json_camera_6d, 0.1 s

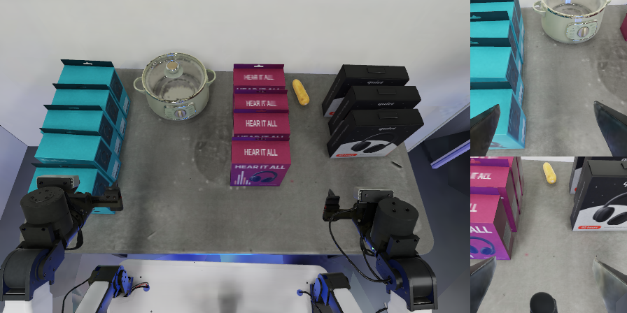R 274 90 669, -2 -44 90, 100 2 3, 88. L -327 65 655, -2 -44 90, 100 2 3, 87. Camera 945, 4 -44 -90
{"right": {"position": [0.274, 0.090, 0.669], "rotation": [0.032, -0.898, -0.438, 0.999, 0.019, 0.034], "gripper": 0.088}, "left": {"position": [-0.327, 0.065, 0.655], "rotation": [0.028, -0.897, -0.442, 0.999, 0.016, 0.033], "gripper": 0.087}}

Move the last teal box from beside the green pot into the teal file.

{"done": true}
